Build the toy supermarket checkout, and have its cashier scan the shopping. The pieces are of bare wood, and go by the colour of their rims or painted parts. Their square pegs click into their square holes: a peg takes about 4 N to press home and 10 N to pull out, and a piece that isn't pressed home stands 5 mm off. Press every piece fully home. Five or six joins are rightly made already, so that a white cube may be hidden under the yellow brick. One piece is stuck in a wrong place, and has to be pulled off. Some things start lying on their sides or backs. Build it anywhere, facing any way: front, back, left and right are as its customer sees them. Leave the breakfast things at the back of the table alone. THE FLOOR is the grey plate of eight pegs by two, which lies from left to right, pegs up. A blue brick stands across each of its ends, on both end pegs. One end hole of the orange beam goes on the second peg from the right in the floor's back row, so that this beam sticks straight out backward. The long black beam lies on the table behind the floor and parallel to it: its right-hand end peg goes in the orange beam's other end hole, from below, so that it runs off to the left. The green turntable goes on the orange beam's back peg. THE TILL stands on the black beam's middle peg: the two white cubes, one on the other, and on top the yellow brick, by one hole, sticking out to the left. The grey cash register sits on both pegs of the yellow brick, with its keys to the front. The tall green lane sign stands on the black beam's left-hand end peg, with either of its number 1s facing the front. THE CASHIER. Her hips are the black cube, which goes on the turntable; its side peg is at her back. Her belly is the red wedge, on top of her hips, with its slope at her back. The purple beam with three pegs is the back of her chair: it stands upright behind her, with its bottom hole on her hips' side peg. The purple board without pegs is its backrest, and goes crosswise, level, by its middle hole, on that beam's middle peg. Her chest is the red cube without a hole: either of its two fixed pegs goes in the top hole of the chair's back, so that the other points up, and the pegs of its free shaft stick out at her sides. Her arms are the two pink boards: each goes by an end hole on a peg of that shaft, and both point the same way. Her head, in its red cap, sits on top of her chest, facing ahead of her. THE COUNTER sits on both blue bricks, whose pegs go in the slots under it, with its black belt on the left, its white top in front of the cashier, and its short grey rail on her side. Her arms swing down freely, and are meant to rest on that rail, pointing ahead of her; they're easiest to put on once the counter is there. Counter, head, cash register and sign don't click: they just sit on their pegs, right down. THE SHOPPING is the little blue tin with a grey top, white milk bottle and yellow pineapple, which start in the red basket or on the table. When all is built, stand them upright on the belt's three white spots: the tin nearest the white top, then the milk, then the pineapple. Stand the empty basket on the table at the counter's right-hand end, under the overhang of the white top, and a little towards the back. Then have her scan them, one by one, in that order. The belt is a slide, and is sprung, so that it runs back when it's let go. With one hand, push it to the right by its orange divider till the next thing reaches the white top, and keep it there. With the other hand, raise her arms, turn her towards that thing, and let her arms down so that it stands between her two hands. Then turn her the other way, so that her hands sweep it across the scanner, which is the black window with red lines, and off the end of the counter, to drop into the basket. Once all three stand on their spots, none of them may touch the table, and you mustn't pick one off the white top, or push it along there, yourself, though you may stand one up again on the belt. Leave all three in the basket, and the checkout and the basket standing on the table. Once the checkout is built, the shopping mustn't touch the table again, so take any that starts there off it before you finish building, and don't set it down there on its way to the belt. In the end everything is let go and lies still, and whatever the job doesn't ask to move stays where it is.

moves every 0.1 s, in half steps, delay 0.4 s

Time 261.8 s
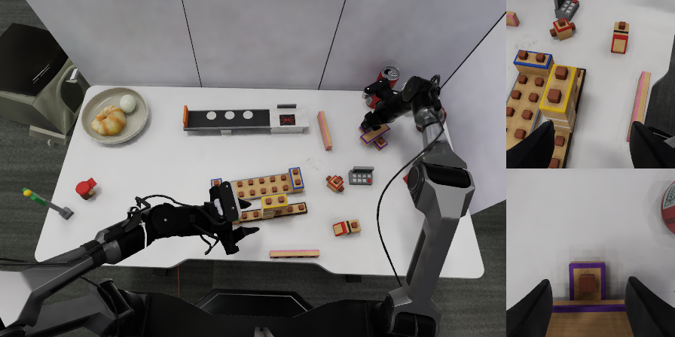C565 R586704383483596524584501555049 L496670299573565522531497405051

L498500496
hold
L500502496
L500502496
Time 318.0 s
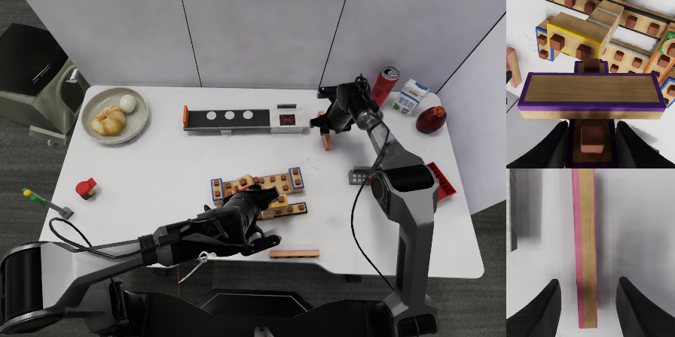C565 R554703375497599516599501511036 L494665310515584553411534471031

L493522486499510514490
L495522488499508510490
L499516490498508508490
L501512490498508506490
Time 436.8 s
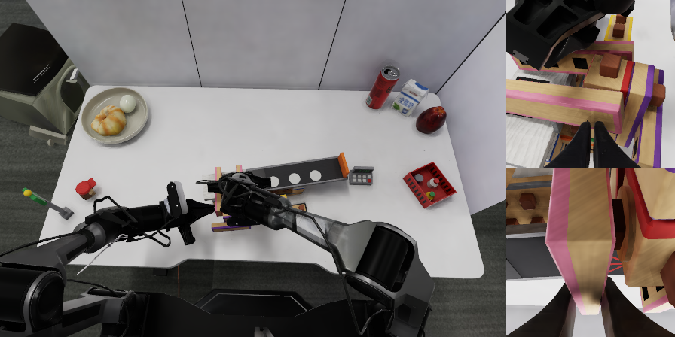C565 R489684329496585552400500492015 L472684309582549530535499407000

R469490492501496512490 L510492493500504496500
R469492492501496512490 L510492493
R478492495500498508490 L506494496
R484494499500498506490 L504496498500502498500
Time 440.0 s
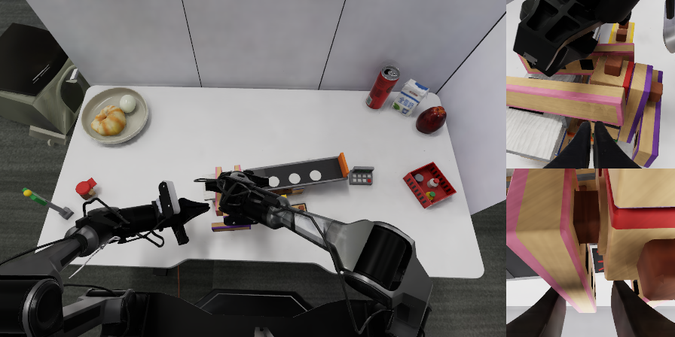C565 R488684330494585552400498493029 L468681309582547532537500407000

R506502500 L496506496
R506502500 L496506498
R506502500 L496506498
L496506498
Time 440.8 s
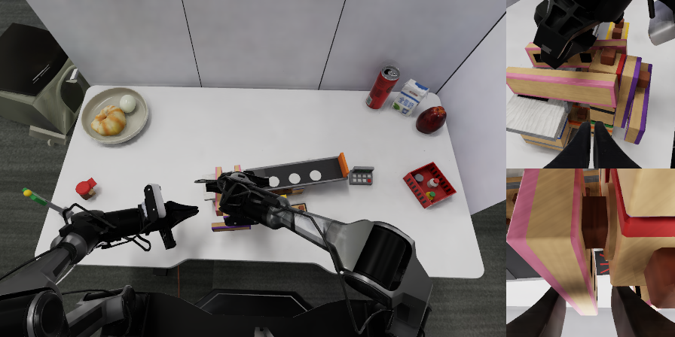C565 R488684330495585552400499492029 L463678306583546532536499407000

R502484494
R503472488502502500500
R501472490
R499472486
R495472486
R493470486
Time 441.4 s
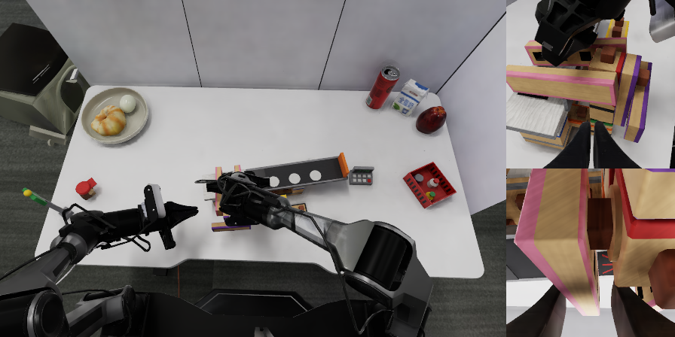C565 R489684329496585552400500492029 L463679306583547532536499407000

R493472488
R493474490
R491474491
R491474489
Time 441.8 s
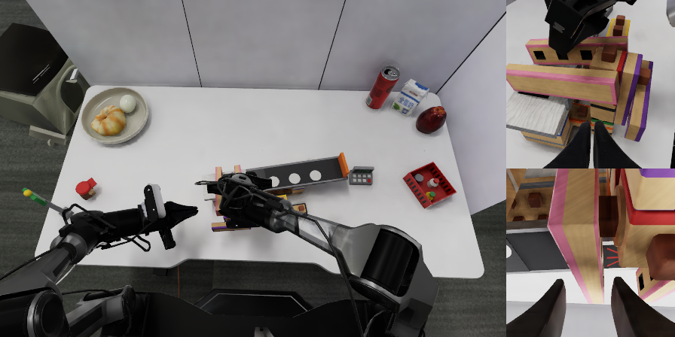C565 R490681327498585552400501493029 L463679306582547532537499407000

R491476491
R490482493
R490486495
R490490497
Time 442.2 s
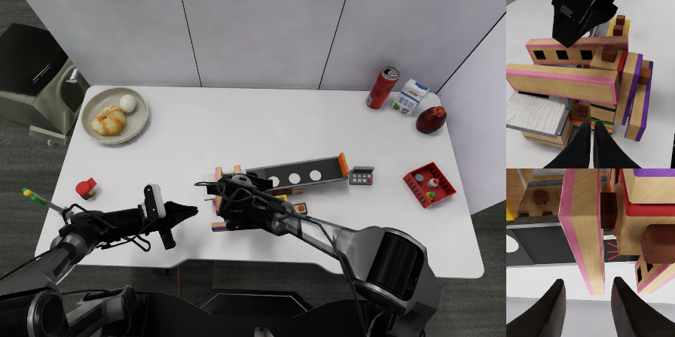C565 R490678326498585553400502493029 L463679306582547532537499407000

R490490497
R490490497
R490490497
R492492496
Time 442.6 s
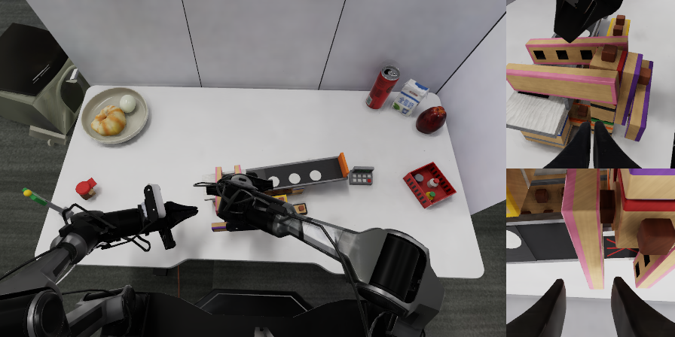C565 R490676325498585553400502493029 L463679306582547532537499407000

R496494498
hold
hold
hold
hold
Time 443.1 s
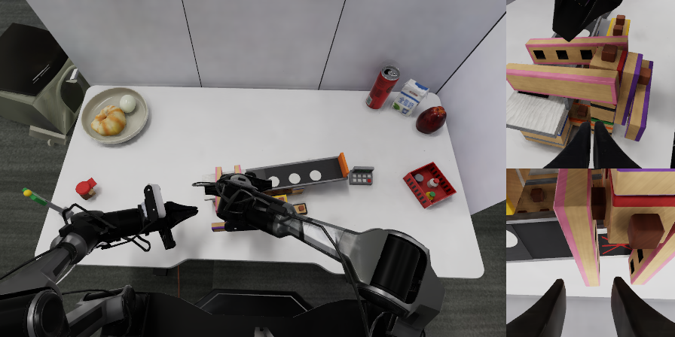C565 R489675325497585553400500493029 L463679306582547532537499407000

R510494505500506504500 L496498530502490504514
R523486509498512508500 L494498562505478510513
R531484512499516510500 L493496581505472512508
R545482513497524512500 L494486593505466510513
R555482515497528514500 L496480596504464508513
R553484513497528514500 L497480586504466506506
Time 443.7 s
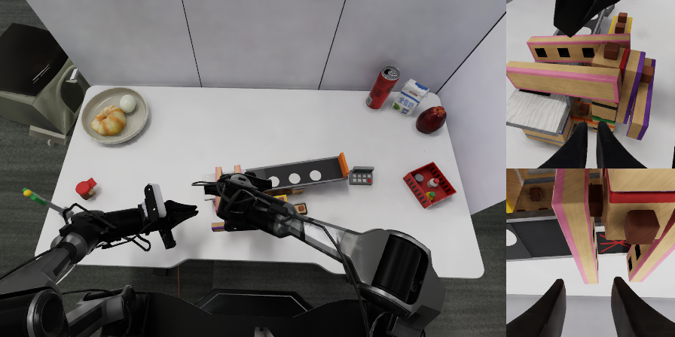C565 R489674325495585553400499493029 L463680308581548534538500408008

R559480512495530516500 L499474586502462506513
R565476512495532520500 L503470588502458504513
R555484509495526516500 L502472570502464500507
R559482506497530518500 L506470566498462498514
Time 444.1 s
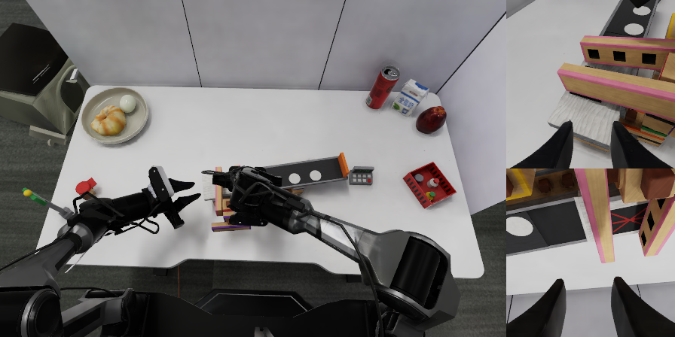C565 R495669326494584553400491504029 L462679321570553547553505415025

R564482506495534520500 L510468566496456496513
R574476505495540524500 L516464563492452494518
R576474503496540526500 L519466553490448493514
R576476499496540526500 L524470535485448489519
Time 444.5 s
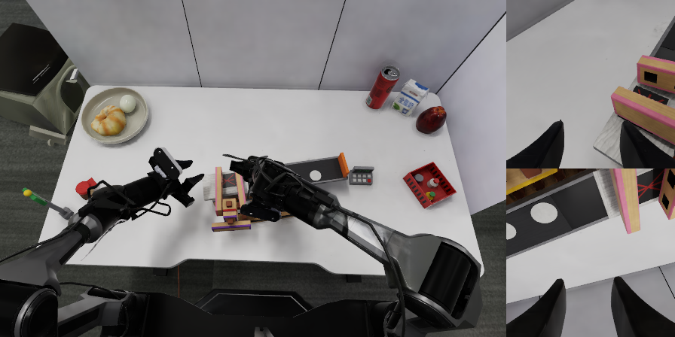C565 R504664328494585553404481519029 L462677333557556561569508428041

R576478497496540526500 L527474520483450489513
R574480494498540528500 L530480500477452489519
R574480492498540528500 L533486484473456490514
R570482490498540528500 L538492462469458492517
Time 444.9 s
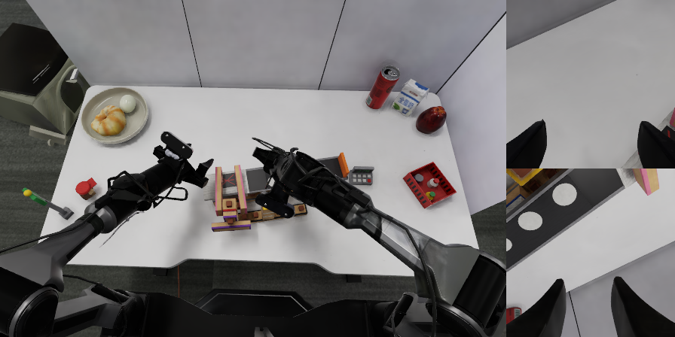C565 R515658328493584553413469538029 L465673342541559570584505447066

R568482490498540528500 L539496450468460494512
R563484486500538528500 L540498433466464494505
R559488486500536528500 L538500426466468496500
R543494489499528520500 L530498438474476496500
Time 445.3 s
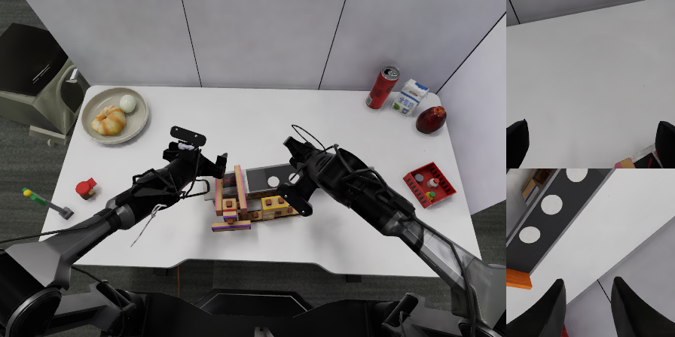C565 R528652327492584554428458555029 L471671342524566571596496471091

R538494492499526520500 L526498436476480499500
R537494490499526520500 L526496428474482500500
R539496488499526520500 L527496422474482502500
R526500492499518514500 L523494416472484504500
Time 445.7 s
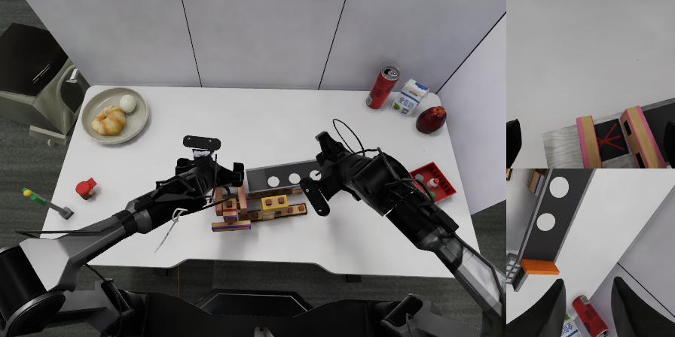C565 R537648324491583556446449567029 L476672333513578562599492489099

R514506499498510508500 L521494415472486506500
R506508502498506504500 L519492415472486506500
R502510502 L516492435480490503500
R502510504 L508510471490492501500
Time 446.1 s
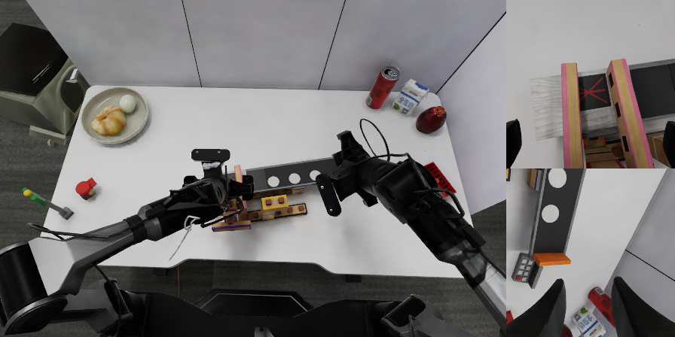C565 R544645322490581558462443573029 L481673321505587549600493501099

R502510504 L504524500
R502506504 L504524508
R500504504 L505526512
L507522514
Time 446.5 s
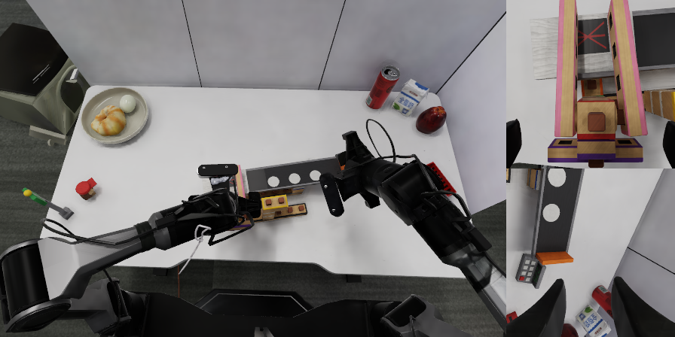C565 R545645321490581557464443574029 L483673309498593537600498508099

L507520514
L505516514
L505514514
L505512514
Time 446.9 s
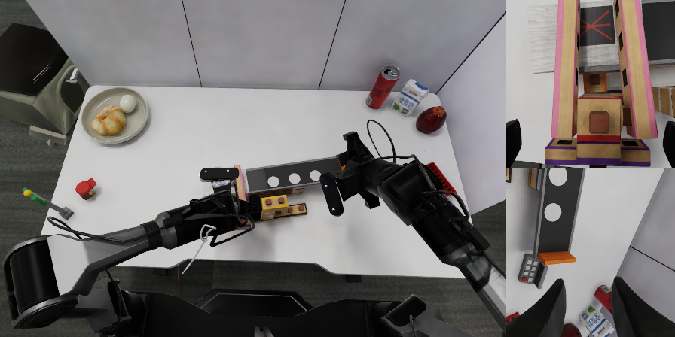C565 R545646321490581557466443575029 L483678309497594535600500509099

L505508512
L505508512
L505508512
L505504512
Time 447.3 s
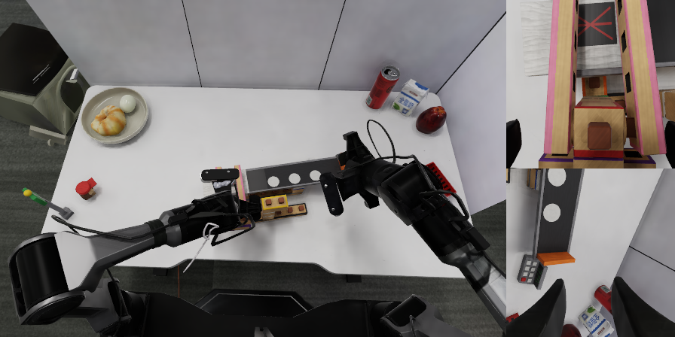C565 R545646322490581558466443575029 L483682310497594535600500510099

L505500510
L504496508
L504496506
L504496506502500498460
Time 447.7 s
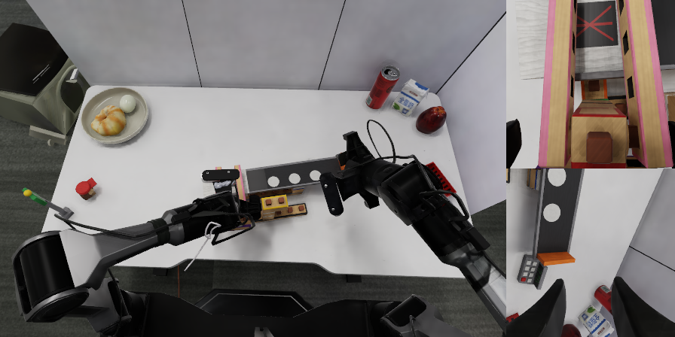C565 R545646322490581558466443575029 L483684311497594535600500510099

L504496506502500498460
L504496506502500498475
L500496504502500500493
L498496504502500500493
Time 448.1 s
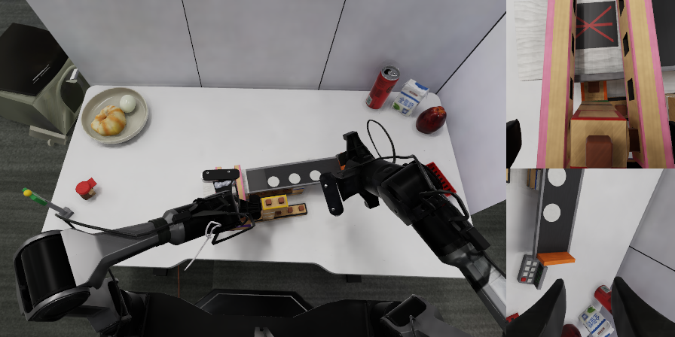C565 R545646322490581558466443575029 L483684311497594535600500510099

L498496502502500500493
L498496502
L498496502
L500498502
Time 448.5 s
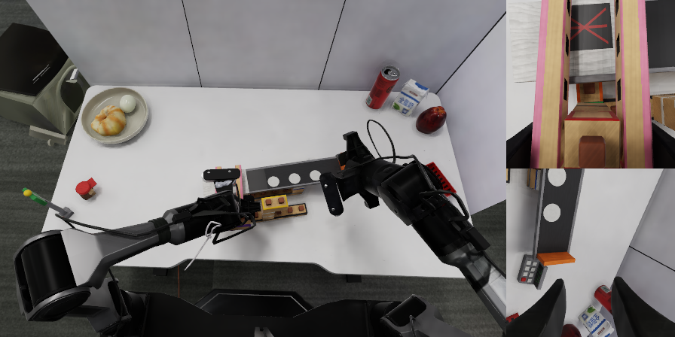C565 R545646322490581558466443575029 L484684311499593535600498509067

hold
L500498502500514500490
L500498500500530500490
L500500500500540500490
L500502498500544500490
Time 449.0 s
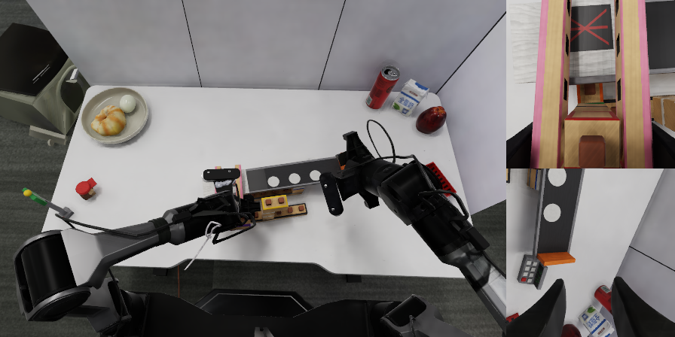C565 R545646322490581557466443575029 L484684311498593536600498509067

L498502498500530500490
L498500498498516500490
L498502496498506500490
hold
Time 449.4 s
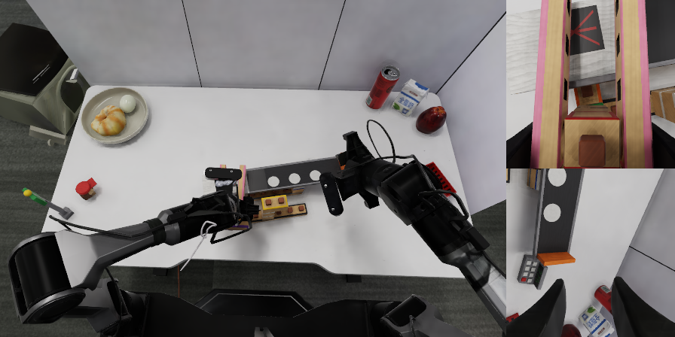C565 R545646322490581557466443575029 L484684312503593536600498495067

L498502498498502500516
L498500498498502500516
L500500498498500500510
L502500494
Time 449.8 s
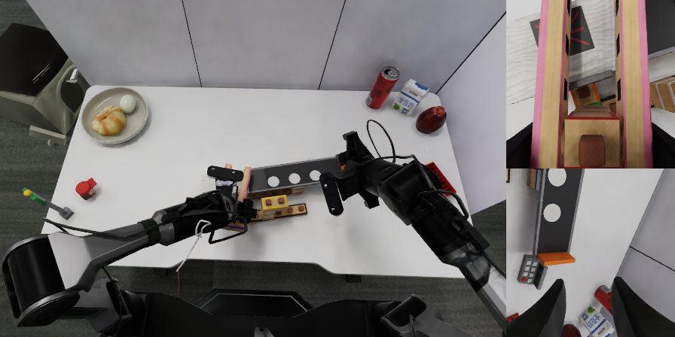C565 R545646322490581557466443575029 L484684311507593536599498485067

L502500494
L502500496
R502506506496514506500 L502494492
R505512514493528514500 L501486490
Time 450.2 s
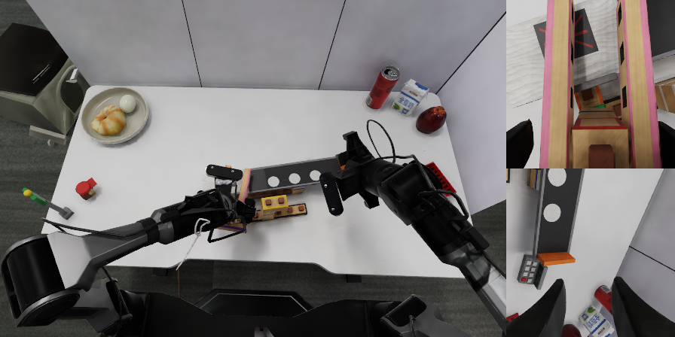C565 R545646322490581557466443575029 L483684312506593536599499484082

R507514518491540519500 L501474486
R509512519491544521500 L501464484
R509506519493544522505 L503446480
R513504521495544520505 L501434476
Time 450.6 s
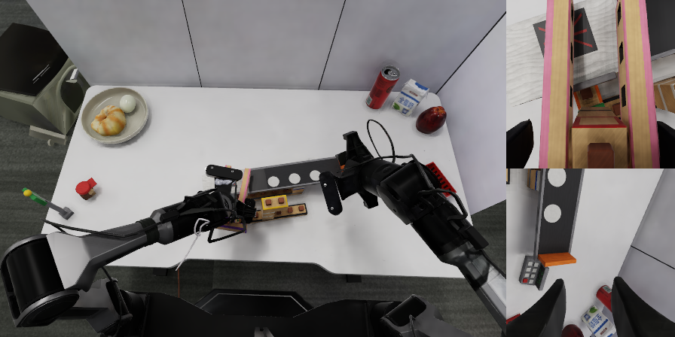C565 R545647322491582557470443577029 L483684312507593536599499485082

R513502519495540516500 L482442503502494498494
R511500517497534514500 L464454534502486498494
R511498515497532512500 L453464555502480498500
R511494511498522508500 L465474546502486498500
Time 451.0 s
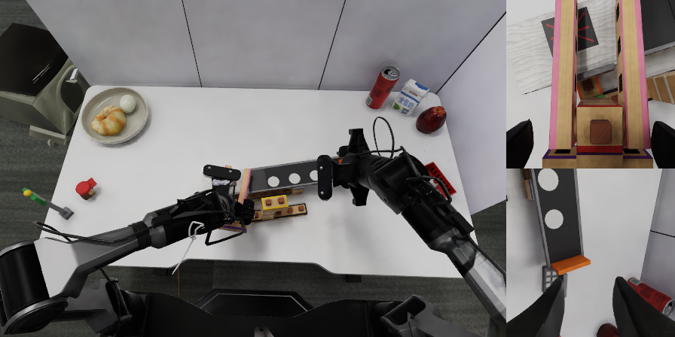C565 R546651324494584553496446584033 L483678309507593536599499485082

R511496511498522506500 L461480542500486500492
R513498511498524508500 L449482545500482500492
R513500511499528510500 L437482552500478500500
R511496509500520506500 L456486537500486500500
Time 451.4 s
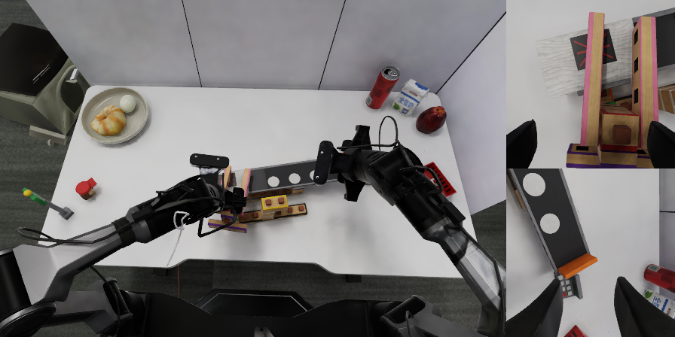C565 R546653326496586552515450585034 L478671313505593536600498492076

R511494511500522506505 L454488533500486500493
R513496513500524508505 L444488535500484498493
R513498513499528510500 L430488542502480498500
R511496509498520506500 L452488531502486500500
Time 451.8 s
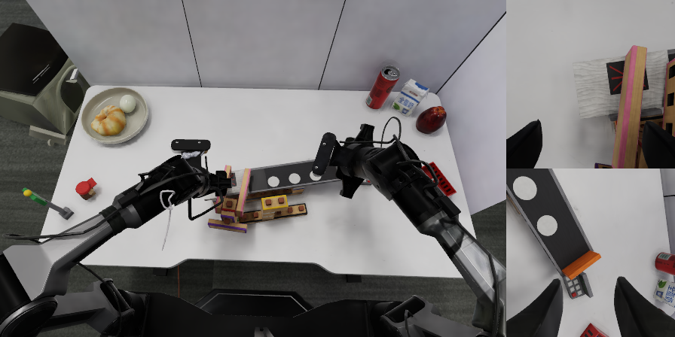C565 R547654328498587550531453583034 L468669321501593537600498504069

R511496511500522506500 L447490525500486500493
R511496511498524506500 L439492526500484500493
R513498513498530508500 L424492531500480500500
R513496509500522506500 L447494521502486500500
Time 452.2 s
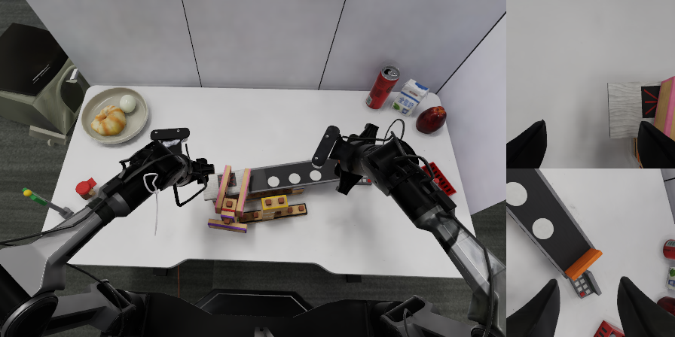C565 R548656329500587549543456579038 L458668327497593536599498514062

R513496509500522506500 L445494517502486500493
R513498511500524506500 L437494516502484500493
R515500513498528508500 L421498519500482500500
R513498509500520504500 L445500513500488500500
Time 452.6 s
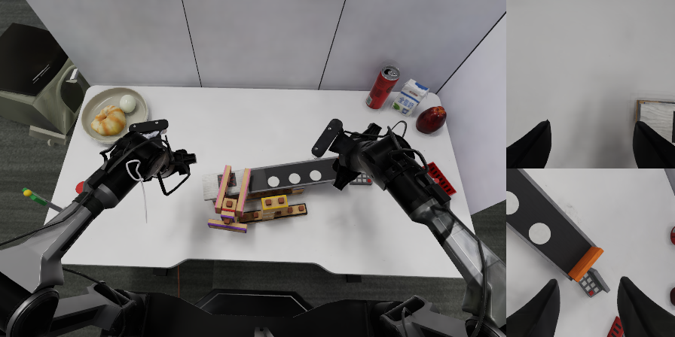C565 R549657331502588547556460573038 L447667331493594535597499524056

R513496509500522504506 L442502510500488500493
R513498509500524506506 L434502506502484500493
R515500513500528508500 L420502507502480500500
R513496509500522506500 L444500507502488500500
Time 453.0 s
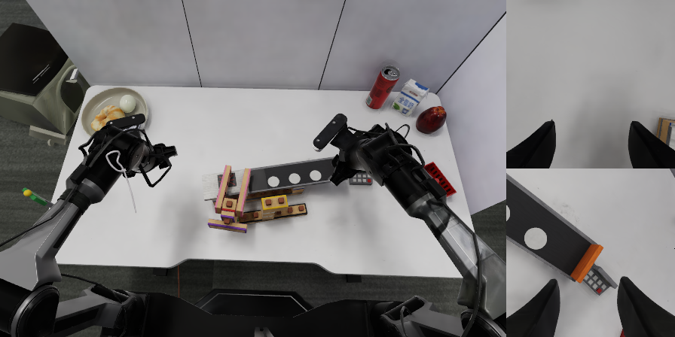C565 R550658332504589545567464565038 L436667334489594534594499533050

R513496509500522506500 L444500503502488500492
R513496511500524506500 L434500498502486498492
R515500511500528506500 L420502495504480500500
R511498509500522504500 L444500499504488500500
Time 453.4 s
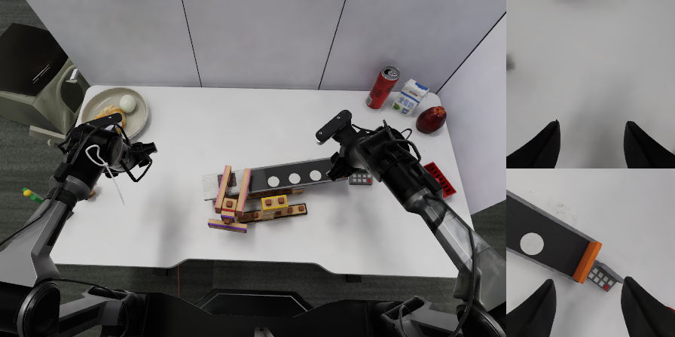C565 R551660334506590544576468556043 L425667334485594531591500542043

R513498509500522504500 L446500495504488500494
R515498509500524506500 L435500490502484500494
R517500511500528506500 L421502485502480500500
R513496509500522504500 L445502491502486500500
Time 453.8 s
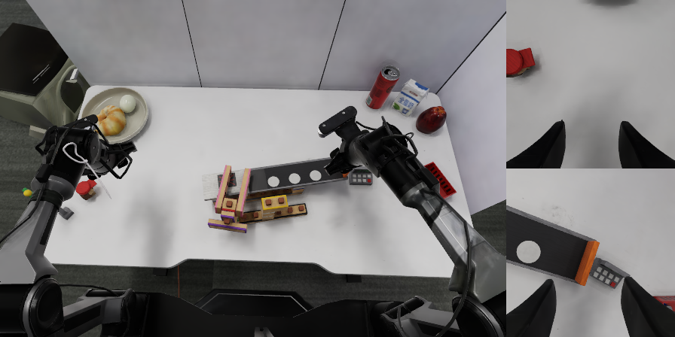C565 R552661335507590542585472546043 L413668333483594529586500551036

R512498507500522504505 L445500487504488502500
R515498509500524504505 L439500480504484502500
R517500511500528506500 L424502473504480502500
R514498507500522504500 L447500483504486502500
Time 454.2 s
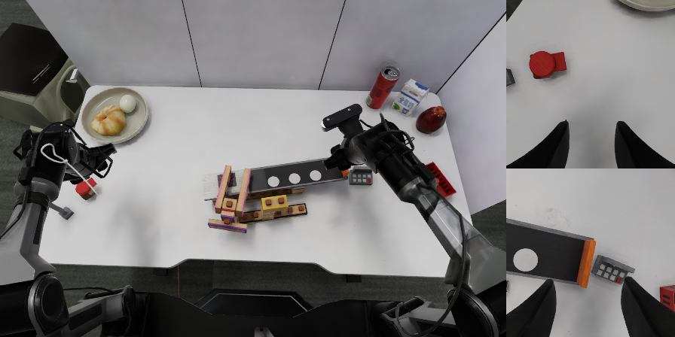C565 R553663336509591540591476534043 L402668330480594527580500559030

R514498507502522504500 L449500479504488502500
R514500507500524504500 L440500472504484502500
R515502511500530506500 L428500462504480502500
R513498509500522502500 L448498475502486502500
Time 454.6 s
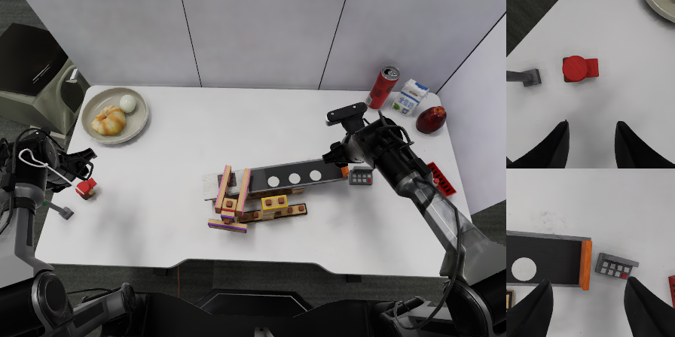C565 R554664337510592538596480522048 L392669326477594525574500567030

R512498507502522502500 L452498473504486502500
R514498507502524504500 L446496465504484502500
R519502509502530504500 L435496454504480504500
R514498507500522502500 L452496469504486504500
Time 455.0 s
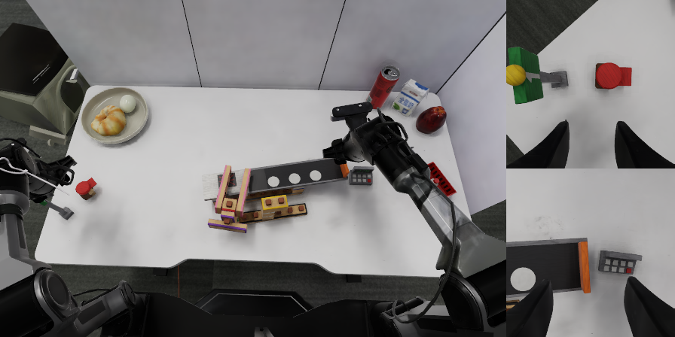C565 R555666339512593536598484508048 L382669320474594523567500574030

R517500509500526504505 L475498487504494502500
R519504511500534506505 L490498501
R523510511500544508505 L496498506
R523514511500548508500 L496498506
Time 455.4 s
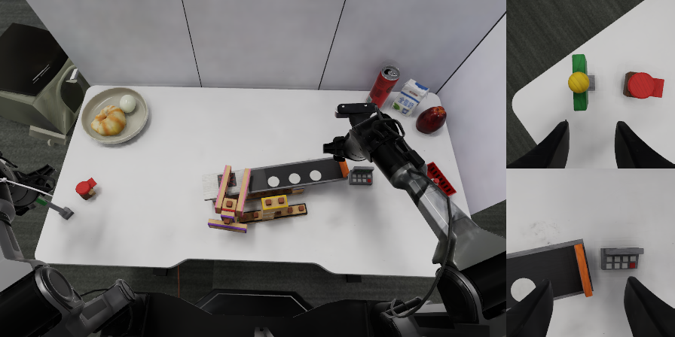C565 R556668339513593534599488494048 L373669313472594520559500581030

R523514511502548508500 L494498506
R523514511502548508500 L496498504
R525514509502548506500 L498498504
R525514509502550506500 L498500502
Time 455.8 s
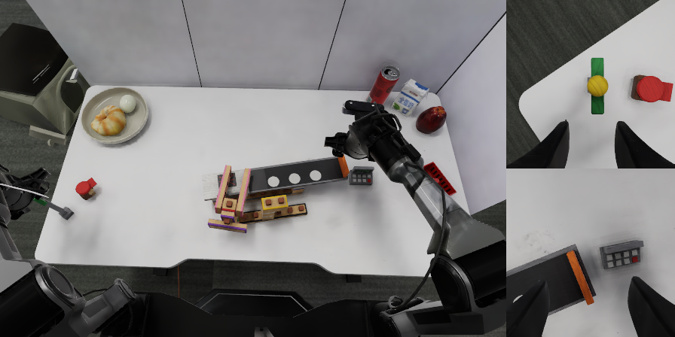C565 R558670341515594531597492478053 L372669312472594521558499582030

R525514509502550506500
R527516508502548506500
R526516506500548504500
R526518504500548504500
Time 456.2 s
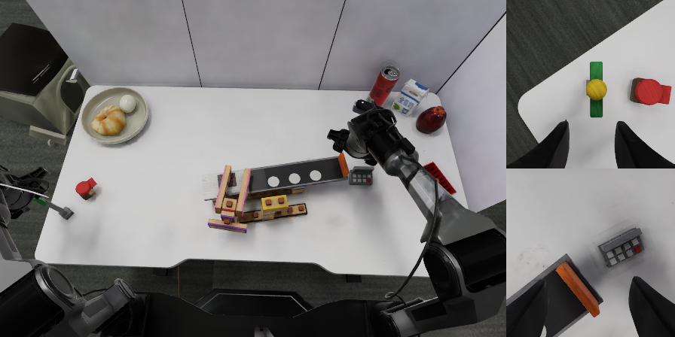C565 R561675343518595526586498449054 L371668312471593522558499582030

R524520505500548502500
R524520503500548502500
R526522500500550502500
R526522498502550500500
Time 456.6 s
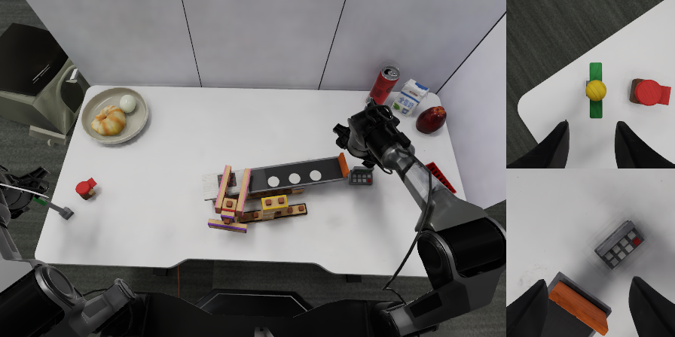C565 R564680344520596521569502428054 L371668312471593522558499582030

R526524496500550500500
R526526494500548500500
R528528492498546498500
R525524490498542496500
